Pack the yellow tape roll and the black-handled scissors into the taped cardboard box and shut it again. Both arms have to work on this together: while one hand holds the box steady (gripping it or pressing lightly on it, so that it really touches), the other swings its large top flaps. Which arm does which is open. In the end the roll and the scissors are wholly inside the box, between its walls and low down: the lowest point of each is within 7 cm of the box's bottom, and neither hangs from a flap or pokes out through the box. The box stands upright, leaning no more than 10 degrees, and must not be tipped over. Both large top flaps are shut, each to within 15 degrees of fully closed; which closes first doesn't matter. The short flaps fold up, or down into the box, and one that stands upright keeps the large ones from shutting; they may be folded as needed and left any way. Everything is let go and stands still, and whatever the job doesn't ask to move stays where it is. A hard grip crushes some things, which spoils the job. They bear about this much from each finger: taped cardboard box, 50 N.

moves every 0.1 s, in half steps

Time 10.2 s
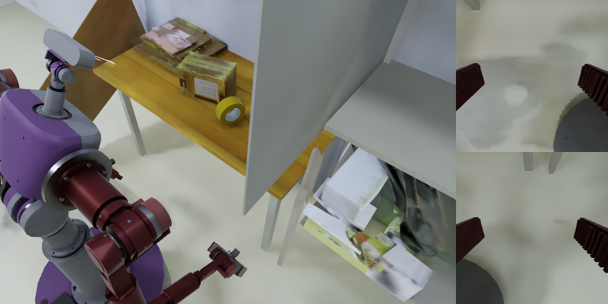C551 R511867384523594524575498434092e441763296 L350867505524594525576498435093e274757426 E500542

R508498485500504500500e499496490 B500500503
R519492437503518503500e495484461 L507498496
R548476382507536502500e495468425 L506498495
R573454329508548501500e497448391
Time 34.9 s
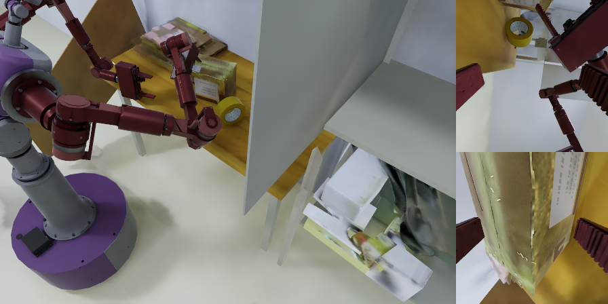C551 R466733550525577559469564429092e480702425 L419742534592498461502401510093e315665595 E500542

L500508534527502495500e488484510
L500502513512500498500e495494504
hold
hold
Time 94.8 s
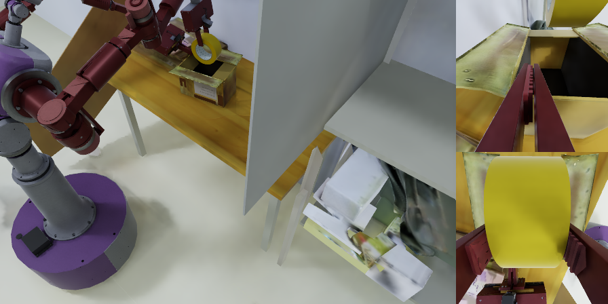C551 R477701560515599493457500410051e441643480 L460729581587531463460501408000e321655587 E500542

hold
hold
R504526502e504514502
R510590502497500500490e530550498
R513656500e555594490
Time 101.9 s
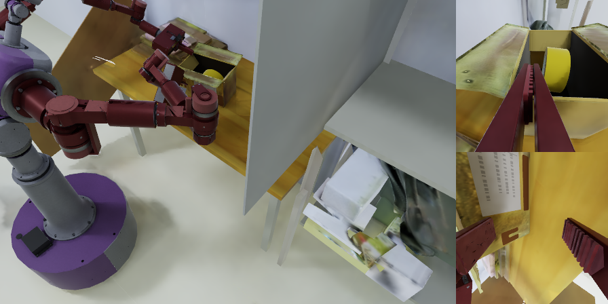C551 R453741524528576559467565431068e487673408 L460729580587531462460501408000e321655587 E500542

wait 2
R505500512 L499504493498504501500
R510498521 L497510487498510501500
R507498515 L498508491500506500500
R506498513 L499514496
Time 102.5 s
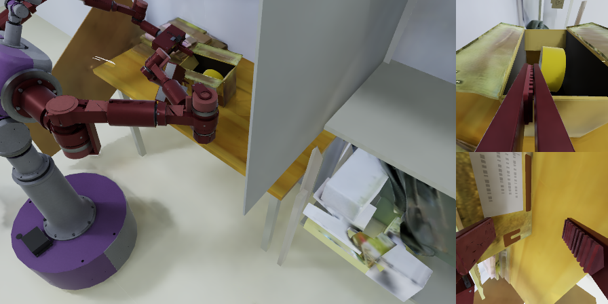C551 R454741527528576558467565431068e487673409 L460730579586531459457501410000e322657586 E500542

R508496519 L500518500
R507484518 L500514500
R503476510 L499506498
R503478503
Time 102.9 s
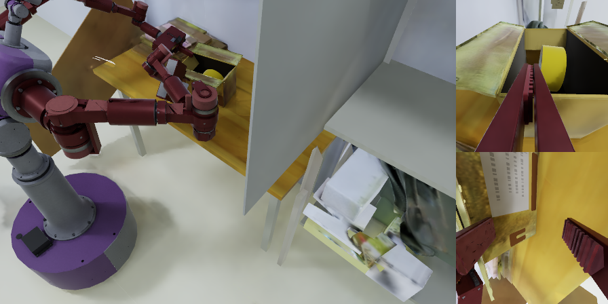C551 R455738529528577558467564431068e487672411 L460731579586530459457500410000e322658586 E500542

R504480505
R505476509
R505472512
R502480509
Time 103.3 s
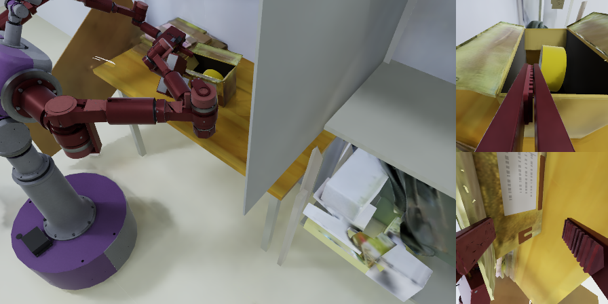C551 R456733531528577558467564431068e486670412 L460731579586530459457500410000e322658586 E500542

R506484510
R509482516
R510478518
R507480515
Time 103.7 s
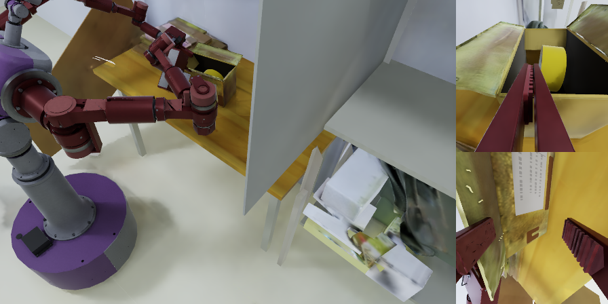C551 R457730534528577558467564431068e486669414 L460731579586530459457500410000e322658586 E500542

R508486519
R509490523
R511490525
R512490524
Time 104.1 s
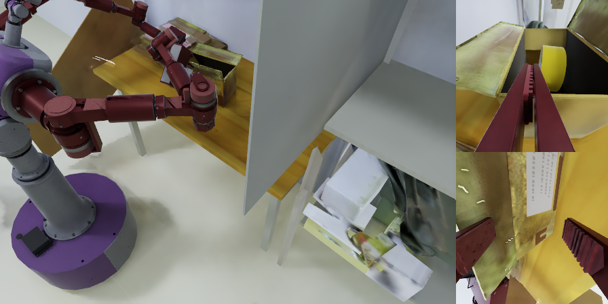C551 R460727538528577558467564431068e486669416 L460731579586530459457500410000e322658586 E500542

R507494515
R507500515
R510504521
R511504525
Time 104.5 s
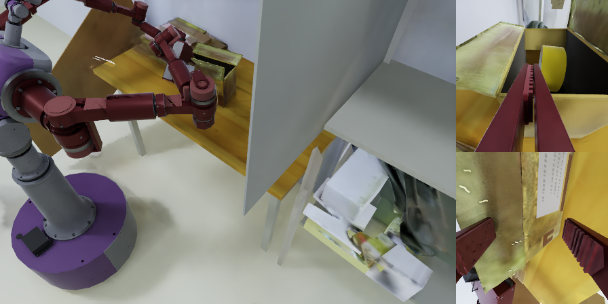C551 R462727543528576558467564431068e486669419 L460731579586530459457500410000e322658586 E500542

R509502523e497492515 Le495506507
R507502518e498490513 Le495508507
R506506513
R508510512
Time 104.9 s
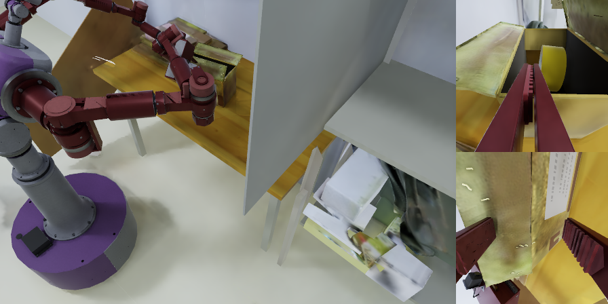C551 R463727546528576559467565431068e485668422 L460731579586530459457501410000e322659587 E500542

R506512510
R503510510
R503508510
R505508509
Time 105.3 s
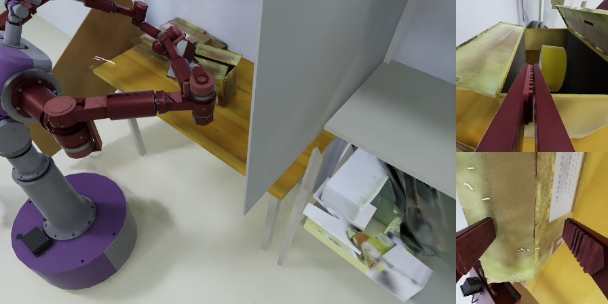C551 R464729549528576559467565431068e485669423 L460731579586530459457501410000e322659587 E500542

R504506505
R503506503
R502508506
R502508506
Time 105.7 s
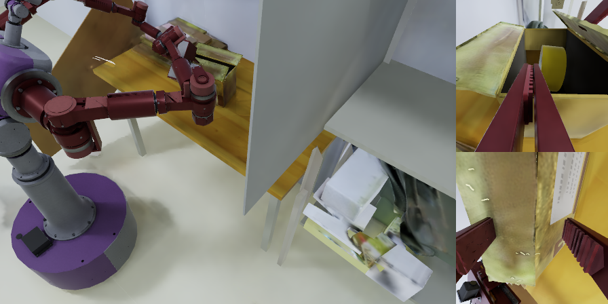C551 R465731550528576559467565431068e485670424 L460731579586530459457501410000e322659587 E500542

R501506504
R503506503
R501506502
R501504502
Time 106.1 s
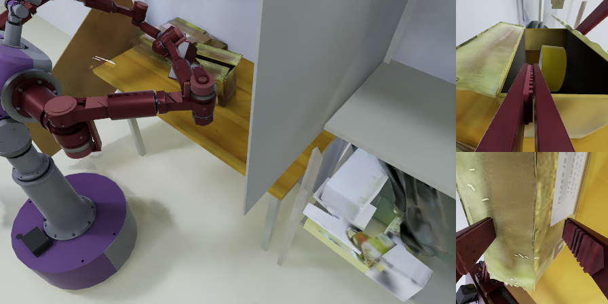C551 R465732550528576559467565431068e485671424 L460731579586530459457501410000e322659587 E500542

R501504504
R503504503
R501504502
R501504502
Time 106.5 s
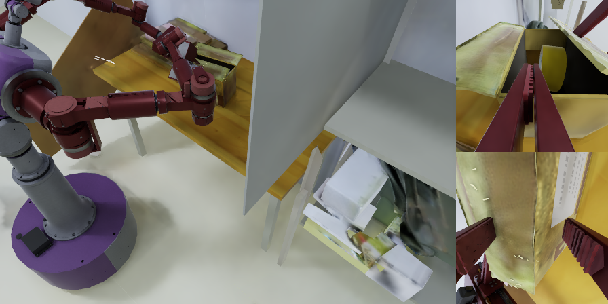C551 R465733551528576559467565431068e485671425 L460731579586530459457501410000e322659587 E500542

R501504502
R501504502
R503504503
R501504504
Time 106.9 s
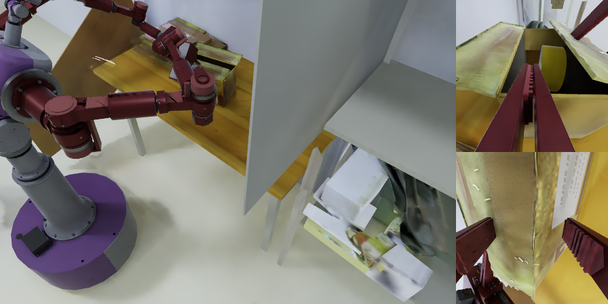C551 R466733551528576559467565431068e485671425 L460731579586530459457501410000e322659587 E500542

R501504502
R501504502
R501504502500500500494
R500502500500500500494
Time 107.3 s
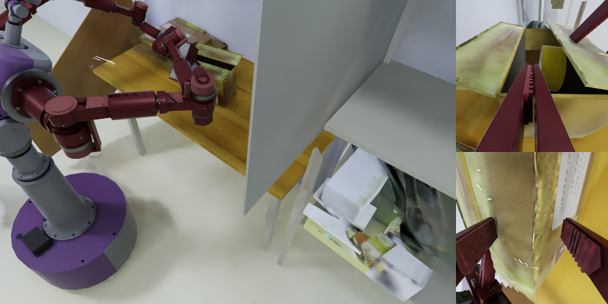C551 R466734552528576559467565431064e485672425 L460731579586530459457501410000e322659587 E500542

R500500500500500500488
R500500500500500500488
R500500500500500500488
R500500500500500500488
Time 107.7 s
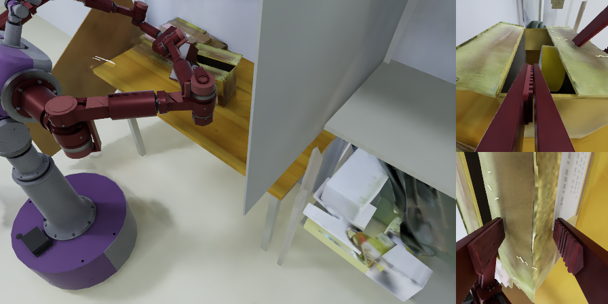C551 R466734552528576559467565431047e485672425 L460731579586530459457501410000e322659587 E500542

R500500500500500500488
R500500500499500498488
R500500500500500500490
R500500500500500500491
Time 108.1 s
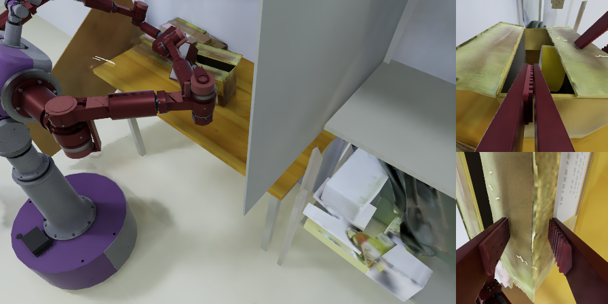C551 R466734552528576558467565431038e484672425 L460731579586530459457501410000e322659587 E500542

R500500500500500500492
R500500500500500500494
R500500500500500500494
R502500499500500500504
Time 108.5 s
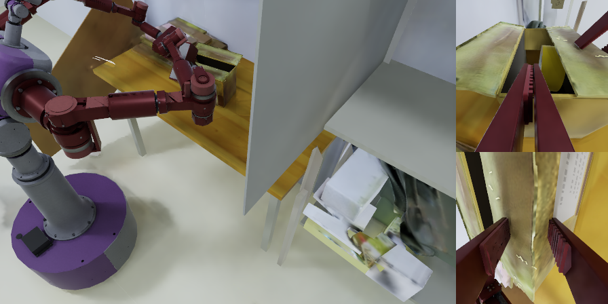C551 R466734552528576558467565431038e484672425 L460731579586530459457501410000e322658587 E500542

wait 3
L494492502
L487482503
L485476505
L488480505
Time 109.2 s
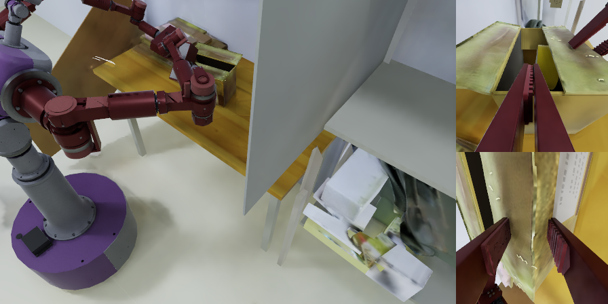C551 R466734552528576559467565431036e484672425 L458729578585531458456500410000e320656588 E500542

L489490512
L487502519
L487504524
L485504526
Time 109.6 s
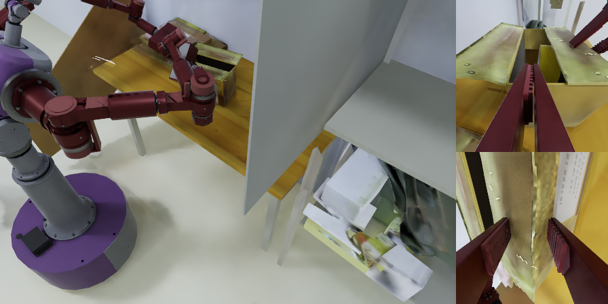C551 R466734552528576559467565431036e484672425 L455729582585531458456500410000e319655590 E500542

L489504518
L500506518
L508510522
L511512522
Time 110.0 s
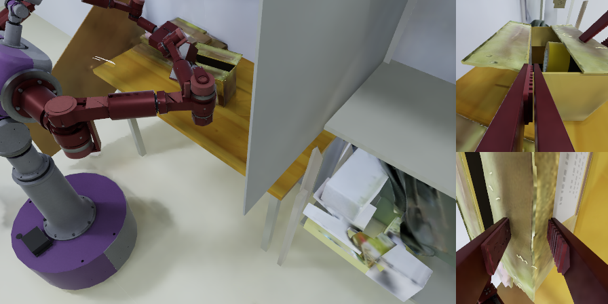C551 R466734552528576559467565431036e484672425 L455730588586531459457501410000e318658591 E500542

L511512522
L511512522
L510512523
L508512522
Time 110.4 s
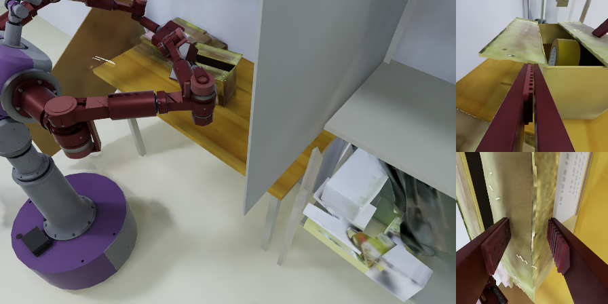C551 R466734552528576559467565431036e484672425 L457732593586531459457501410000e321664589 E500542

L514512517
L522512510
L525512508
L525512510
